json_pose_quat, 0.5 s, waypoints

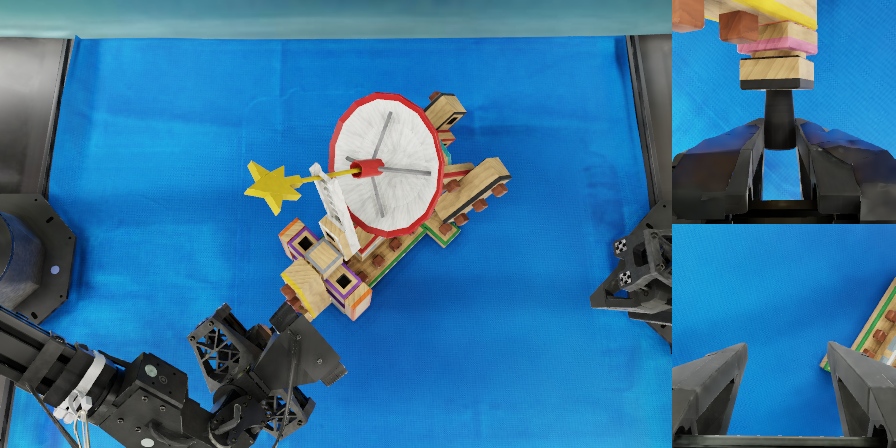R -71 -274 203, -15 43 -89, 16 90 40, 43. L -91 89 72, 55 -16 -82, -69 -65 -33, 15. Camera -174 -5 791, 30 2 -95, 2 -100 -2
{"right": {"position": [-0.071, -0.274, 0.203], "rotation": [0.090, -0.065, -0.971, -0.214], "gripper": 0.043}, "left": {"position": [-0.091, 0.089, 0.072], "rotation": [0.049, -0.859, 0.416, -0.296], "gripper": 0.015}}

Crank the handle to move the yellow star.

{"right": {"rotation": [0.098, -0.066, -0.969, -0.217], "gripper": 0.044}, "left": {"position": [-0.084, 0.095, 0.070], "rotation": [0.053, -0.864, 0.406, -0.294], "gripper": 0.000}}
